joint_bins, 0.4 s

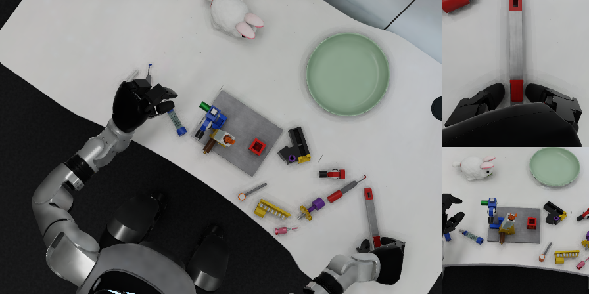R joints -35 -51 33 54 10 38 -9, 313 -403 9, 27 20 -94, 60 -80 0, 26, tips -10 58 134, -11 93 132, -47 33 64. L joints -11 42 -24 10 27 -8 49, 359 165 149, 72 -55 -41, 48 -3 88, 29, tips 6 62 125, 8 99 131, 44 39 55. Camera 242 -26 1392, 6 4 -100, 50 -87 0

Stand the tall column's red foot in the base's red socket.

128 129 128 128 128 127 128 0 129 133 127 129 124 127 128 128 128 128 128 128 128 128 128 128 89 128 128 128 128 128 128 128 128 128
